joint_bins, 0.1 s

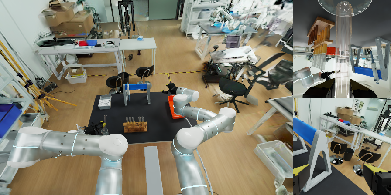R joints -83 66 -26 108 -1 97 -21, 939 -240 271, 73 58 -36, 66 -73 16, 85. L joints 113 91 60 120 -42 30 -108, 604 371 190, 57 -81 -14, 82 57 0, 19. Camera -112 23 1243, 69 -5 -72, -8 -100 -1

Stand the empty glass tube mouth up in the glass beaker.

128 128 128 128 128 128 128 255 122 126 130 124 128 129 131 0
